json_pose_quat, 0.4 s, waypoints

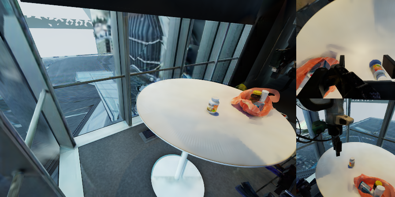R 403 -110 284, -2 -2 -100, 47 88 -3, 66. Camera 291 550 427, 74 -45 -50, -51 -86 2
{"arm": {"position": [0.403, -0.110, 0.284], "rotation": [0.009, -0.244, -0.970, 0.013], "gripper": 0.066}}

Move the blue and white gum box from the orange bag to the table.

{"arm": {"position": [0.452, -0.226, 0.233], "rotation": [0.021, -0.491, -0.871, 0.027]}}
